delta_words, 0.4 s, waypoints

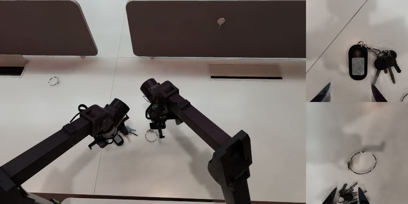R -11 688 269, -17 99 -4, 15 -1 -99, 23. L -178 687 220, -12 98 14, 76 0 65, 46. Camera 770, -2 88 48, 100 2 0

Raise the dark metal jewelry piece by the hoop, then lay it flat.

R right 47 up 26 near 13 ccw 1 open 1 L left 41 up 24 near 17 tipnear 1 open 1
